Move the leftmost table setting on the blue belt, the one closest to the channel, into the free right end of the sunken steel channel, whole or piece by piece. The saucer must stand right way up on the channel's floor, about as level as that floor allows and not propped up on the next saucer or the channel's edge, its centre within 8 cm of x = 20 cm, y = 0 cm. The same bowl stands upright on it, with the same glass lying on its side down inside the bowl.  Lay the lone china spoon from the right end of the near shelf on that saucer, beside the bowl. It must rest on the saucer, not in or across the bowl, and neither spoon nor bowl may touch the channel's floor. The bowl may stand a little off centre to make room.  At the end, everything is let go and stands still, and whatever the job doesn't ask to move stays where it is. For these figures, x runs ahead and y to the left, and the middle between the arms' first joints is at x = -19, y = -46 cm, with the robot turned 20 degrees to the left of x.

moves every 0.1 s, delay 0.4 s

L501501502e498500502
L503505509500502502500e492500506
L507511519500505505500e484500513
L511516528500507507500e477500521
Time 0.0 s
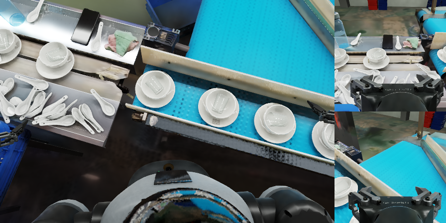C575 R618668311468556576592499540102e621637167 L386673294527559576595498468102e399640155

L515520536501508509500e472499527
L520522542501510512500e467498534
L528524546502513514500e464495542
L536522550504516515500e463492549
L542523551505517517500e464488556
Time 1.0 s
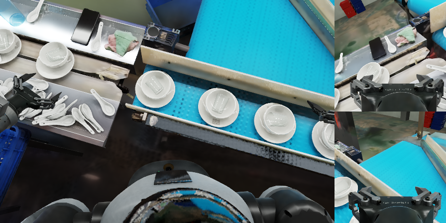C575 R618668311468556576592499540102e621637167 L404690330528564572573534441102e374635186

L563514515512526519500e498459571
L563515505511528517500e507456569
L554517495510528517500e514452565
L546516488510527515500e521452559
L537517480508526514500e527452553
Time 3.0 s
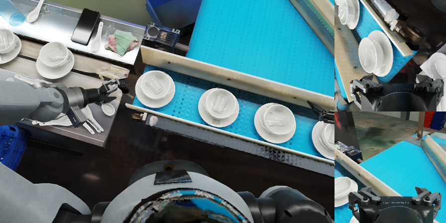C575 R618668311468556576592499540102e621637167 L462709327560570538436571470102e399570272

L503503500500503497460
L504505502501506495460
L508505503501509492460
L506507505501509492466
L506508506502509492478
L506508506502510491492
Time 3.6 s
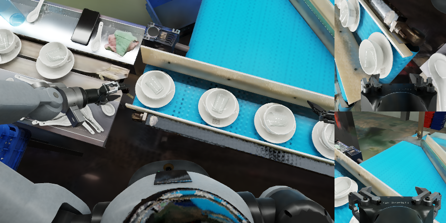C575 R618668311468556576592499540102e621637167 L463710327564568535437573473067e398573273

L506508505502510492500
L505507507502508493500
L506506506502508493500
L507506505501505495500
L509505506501502498500
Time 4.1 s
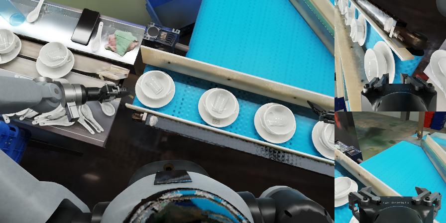C575 R618668311468556576592499540102e621637167 L468713327580556523446583486027e395585280

L511503504501501499493
L511503503500501499493
L511503502500500500495
L511503503
L510502501
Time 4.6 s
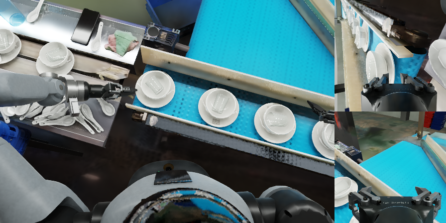C575 R618668311468556576592499540102e621637167 L472716329586548515452587493026e396594285

L507501501
L504501500500500500480
L502500500500500500480
L501500500500500500489
hold
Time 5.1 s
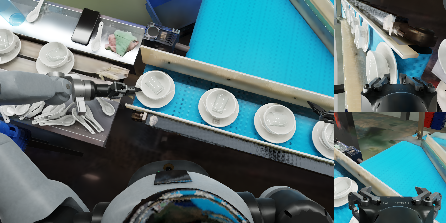C575 R618668311468556576592499540102e621637167 L477717330586548515452588493021e398596287

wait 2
L500498500500500499497
L500495500500500497497
L498490500501500495497
L497485501501500495497
L496481503501499496497
L495479504
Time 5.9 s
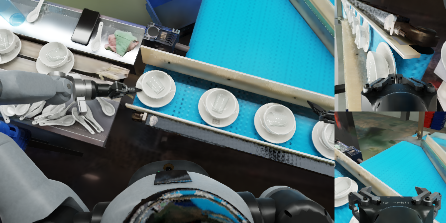C575 R618668311468556576592499540102e621637167 L477717330587548515453588493005e398596287

L496483502
L497486501
L499490500
L501493501
L502495501
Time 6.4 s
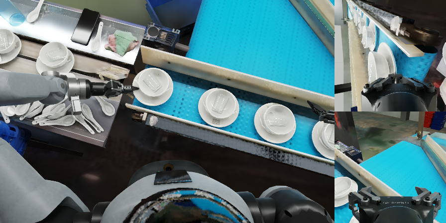C575 R618668311468556576592499540102e621637167 L475711330588544516456590494004e396594284

L501496502
L501496501
L501497501
L501498501
L501498501
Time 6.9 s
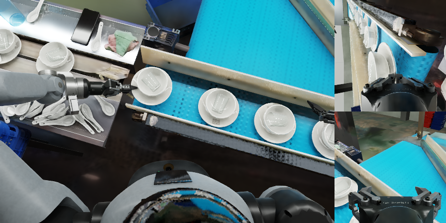C575 R618668311468556576592499540102e621637167 L474709330589544516457590494004e395592283

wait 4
L495500503e500501500
L479502511e498504500
L456506521500500502497e496508499
L434510529500499504497e493511498
L421508532499498505497e492513498
L414505531498497506497e492513497
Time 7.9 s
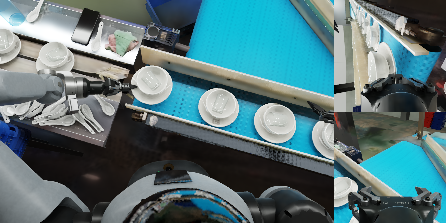C575 R618668311468556576592499540102e621637167 L473708331590542516459591494004e394593283

L415501528498496507497e492512497
L423499523498495507497e493510497
L438497516499496506497e495508497
L460498509499497504497e497505498
L483500505e499502500
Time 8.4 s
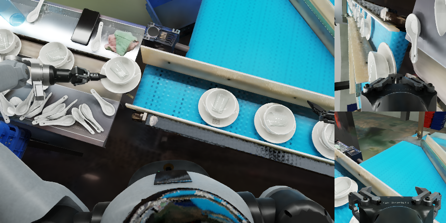C575 R618668311468556576592499540102e621637167 L440709342587547515455588490004e391598282

L495502501
L498502499
hold
hold
hold
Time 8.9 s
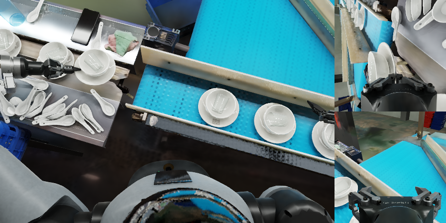C575 R618668311468556576592499540102e621637167 L419708348583552519450585485004e389602281

hold
L499505500
L500509500
L501515500
L502518502501501501497
L501518500
L500515500
L499510500
L500507500
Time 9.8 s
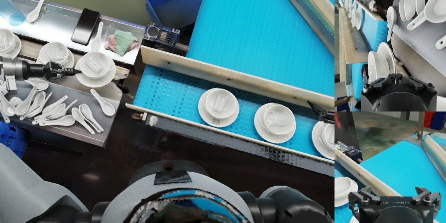C575 R618668311468556576592499540102e621637167 L418713347583553518449585485004e389605282

L501506500
L501507499
L501505500
L501503501
L501503502
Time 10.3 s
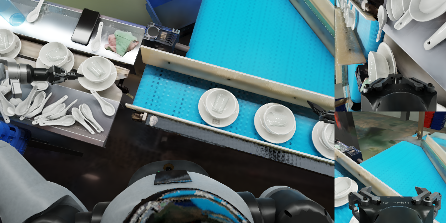C575 R618668311468556576592499540102e621637167 L417719346582554518448584485004e390610284

L501504501
L502503501e496504497
L502502502e496503496
L500503501
L499503500500500500516
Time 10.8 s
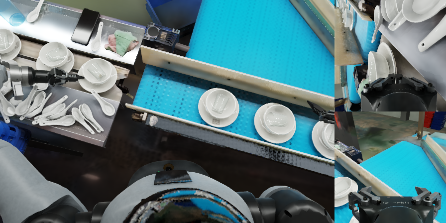C575 R618668311468556576592499540102e621637167 L417722346582554518448584485004e390612284

L499502499500500500516
L499502499500500501513
L499502499
L500502499
L499503498
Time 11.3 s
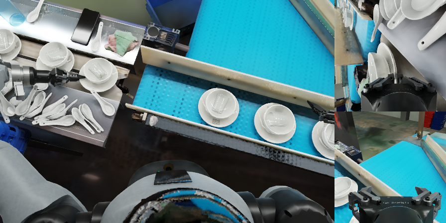C575 R618668311468556576592499540102e621637167 L418723347583553518449585486011e389614283

L500502498
L500502499
hold
hold
hold
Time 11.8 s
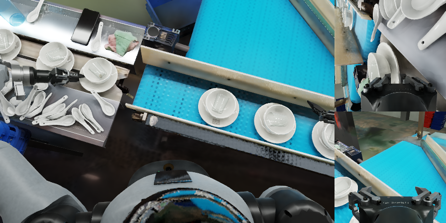C575 R618668311468556576592499540102e621637167 L418723347583553518449585486019e389613283

L497500499
L495499499
L491498498
L488497497
L486495496
L485494496
L487486498499496503505
L489480499499494506505
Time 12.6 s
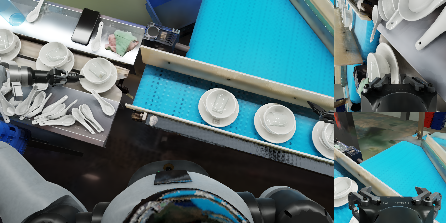C575 R618668311468556576592499540102e621637167 L416722346583553518449585486019e388613282

L501474495498493509512
L509476490496493512509
L519476485495494512506
L523480480495495514500e533435496
L525482479495496514500e546437504
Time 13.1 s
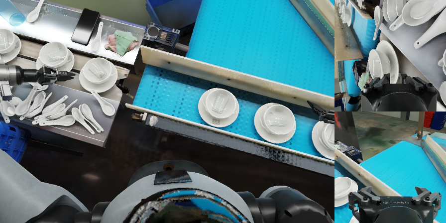C575 R618668311468556576592499540102e621637167 L408716345577560523443580482025e387603278

L522485477493497515500
L519492478490496513500
L519496482488495511500
L516501482485495509500
L514502484485495509500
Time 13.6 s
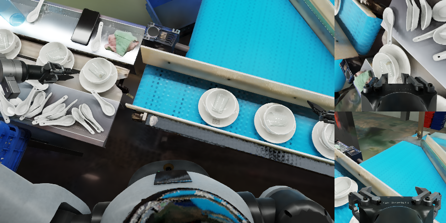C575 R618668311468556576592499540102e621637167 L416704341555579526427561470032e399572272

L513503486485495509500e547493517
L513503485485496509500
L513502487486496509500
L511501490487496508500e485499493
L511499495492497504500e479500493
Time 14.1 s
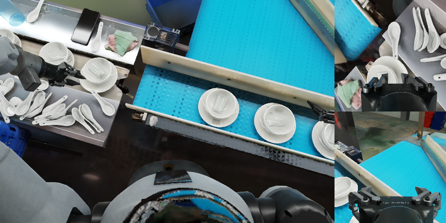C575 R618668311468556576592499540102e621637167 L424703333537592511422537450032e421559278

L510499498495498503500
L508500496494498504500
L506500495494499503500e497503502
L505500497495499502500e490504500
L505500499496498502500
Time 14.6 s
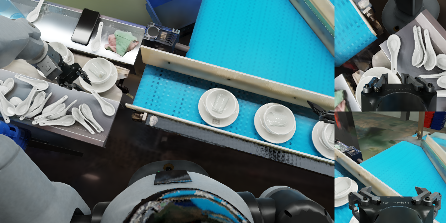C575 R618668311468556576592499540102e621637167 L429704328524597492423514438032e427558280

L504500500
L502500499498500502500e487503498
L503501497496499503500e482505498
L507500499497498501500
L504500500
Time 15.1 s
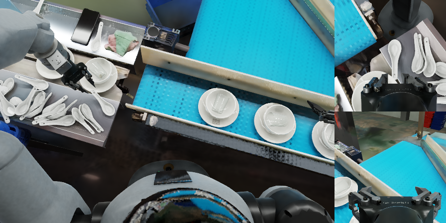C575 R618668311468556576592499540102e621637167 L432704326520597484425505434032e428559281

hold
hold
hold
L500504499499501501500
L500507499
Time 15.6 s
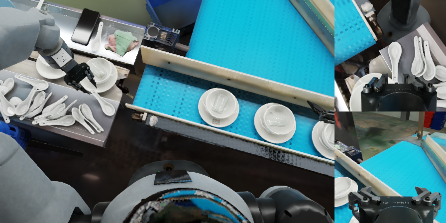C575 R618668311468556576592499540102e621637167 L433704325518596481426500432032e424561281

L501514499500502501500e479512501
L501517499e471516500
L504512497
L504510497
L503510498e485511501
L502510497e481513499
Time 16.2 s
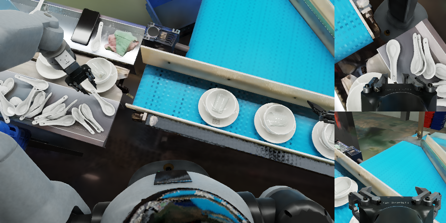C575 R618668311468556576592499540102e621637167 L432708325515597480425498434032e421563282

L503508498
L504507498
L503506499
L502505498e485509498
L502503499e482510496
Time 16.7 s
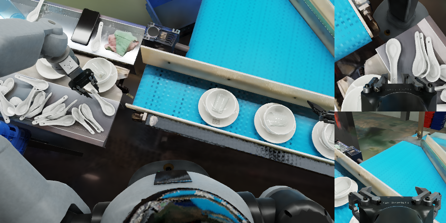C575 R618668311468556576592499540102e621637167 L433714324516597480425498434032e413569282

L503504499
L503504499
L502503499
L502501500500501500469e492505498
L501501500500501500469e492505498
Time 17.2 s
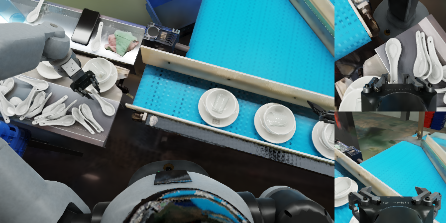C575 R618668311468556576592499540102e621637167 L433716323516597480425498434032e409572282

L502500500500500499480
L501500500500500500488
L501500500500500500488
L501500500500500500488
hold
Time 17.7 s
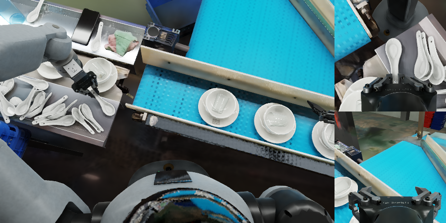C575 R618668311468556576592499540102e621637167 L434717323515597479424498435013e407573282

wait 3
L500497499
L500494499
L499487500
L499483500e490495488
L499482500500499500490e488496487
L501482501500497499490
L503485501500492500490
L502489501500488501490
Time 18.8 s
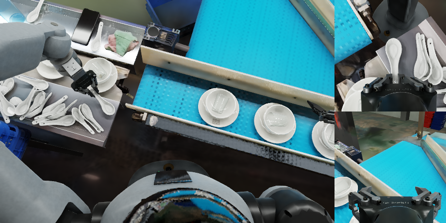C575 R618668311468556576592499540102e621637167 L434714323515597479424498435013e407572280

L501494498499485502490
L502496499499483502490
L502496499499483502490
L501496499498483503490
L501498499498483503490
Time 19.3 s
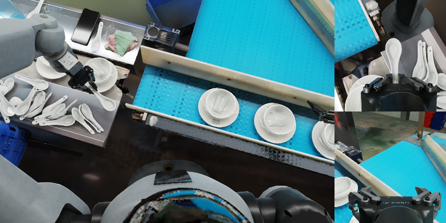C575 R618668311468556576592499540102e621637167 L435707323518597481435498424013e404569275

L501499499498483502490e498499497
L501499499497482502490
L501499499497482501490
L501500500497483501490
L501501500497482502490
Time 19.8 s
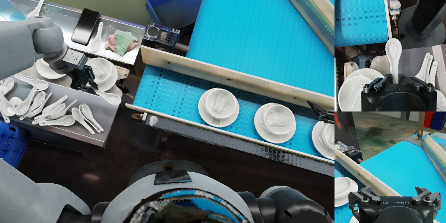C575 R618668311468556576592499540102e621637167 L437705323520597485463493407013e404566273

L501500500497482502490
L500500499497483502490
L500500500497483502490
L501500500497482502490
L501500500497482502490
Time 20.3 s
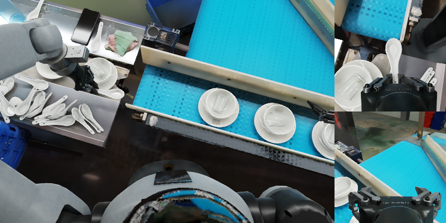C575 R618668311468556576592499540102e621637167 L438705322522597486496487401013e404566273

L500500500497483501490
L500501500497483501490
L500501500497482501490
L501502499496483500490
L501503500495483499490e508497504
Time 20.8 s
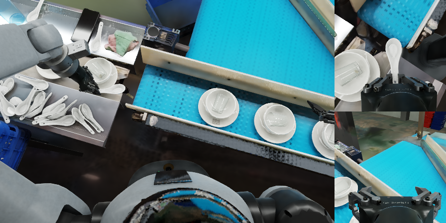C575 R618668311468556576592499540102e621637167 L440705322524596488529481406013e404566272

L501504501495482499490e512495507
L497504501496483500490
L498504500495483499490
L499504500495483499490e513496507
L499504501495483499490e520493509
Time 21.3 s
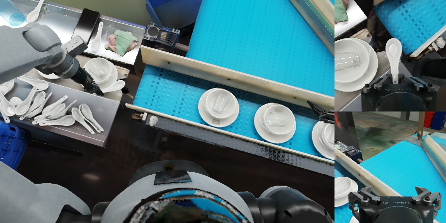C575 R618668311468556576592499540102e621637167 L442705321529595489558474423013e404566272

L497504501495483500490
L497505500495483500490
L499504500496484499490e516496507
L499503499497489499490e522494510
L497503498498494500490
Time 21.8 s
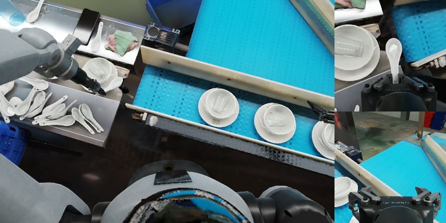C575 R618668311468556576592499540102e621637167 L443707321535593490578466448013e409564275

L497502499499497500490
L497501500e507499503
L498501500e507498503
L498501501
hold
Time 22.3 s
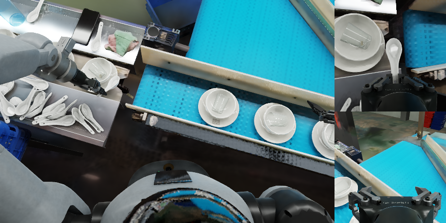C575 R618668311468556576592499540102e621637167 L444708321538592492586462467013e414563278

hold
hold
hold
hold
hold
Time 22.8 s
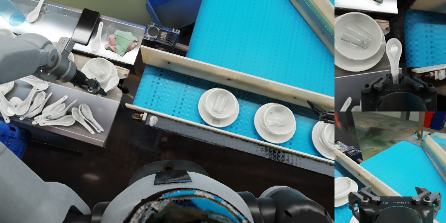C575 R618668311468556576592499540102e621637167 L443708321538592492586462468013e415563278

hold
L499502501
L497504502
L493508503e512504511
L490511504499501500490e515506515
L488512504
L488512506
L490509506
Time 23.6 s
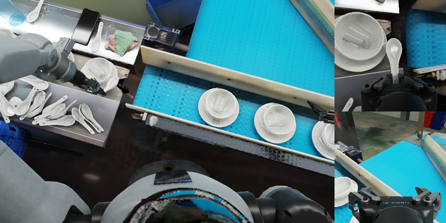C575 R618668311468556576592499540102e621637167 L442710322538592492586462468013e416564280

L491507505e507506509
L492505506e510505509
L492505505
L494503504
L496503503
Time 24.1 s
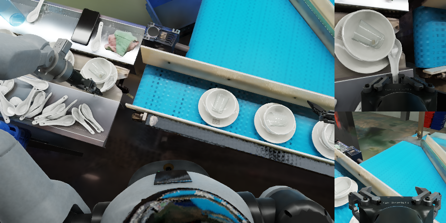C575 R618668311468556576592499540102e621637167 L437715324538592491586461467013e418568285

L496503503
L496503503
L496502502e505502504
L496502502e505502504
L496503502
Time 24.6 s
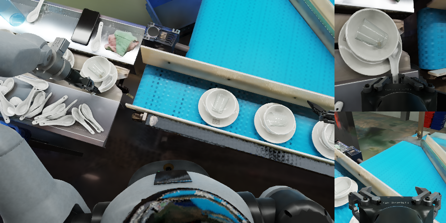C575 R618668311468556576592499540102e621637167 L435717326538592491586462467013e421570288

L497502501500501501516
L498501500500501501516
L499500499500500501513
L500500499500500500505
hold
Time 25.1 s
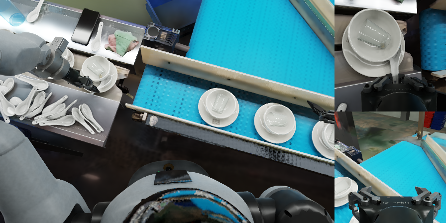C575 R618668311468556576592499540102e621637167 L433718327538592491586462467014e421572289

hold
hold
hold
hold
hold
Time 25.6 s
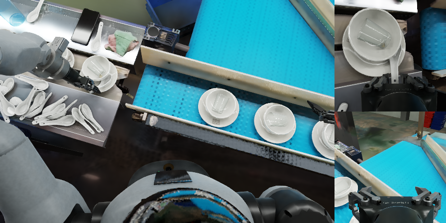C575 R618668311468556576592499540102e621637167 L433718327537592491586462466028e422571289

hold
L499497500
L498494501
L495489501
L493485501
L492481502500499501532
L493479503500499500532
L493474502500500500522
L493470502500500501507
L495475502
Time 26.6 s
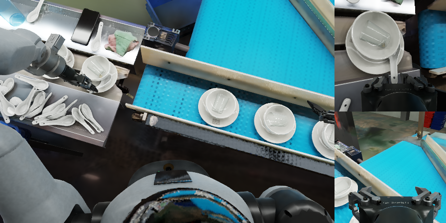C575 R618668311468556576592499540102e621637167 L431713327537592491586462466033e422569287

L497482501
L498492499e508496500
L499497500e508499502
hold
hold
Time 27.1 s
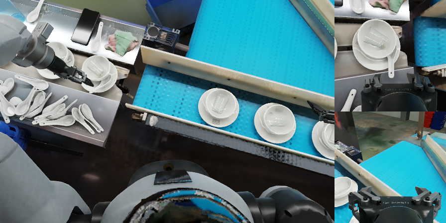C575 R618668311468556576592499540102e621637167 L429701328537592491586462467060e423562282

hold
hold
hold
hold
hold
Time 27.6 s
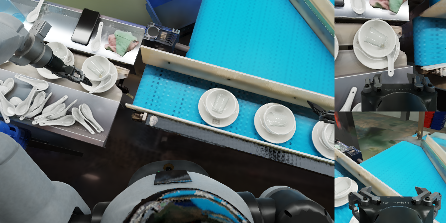C575 R618668311468556576592499540102e621637167 L428699328537593491587463467060e424561281

hold
hold
hold
hold
hold
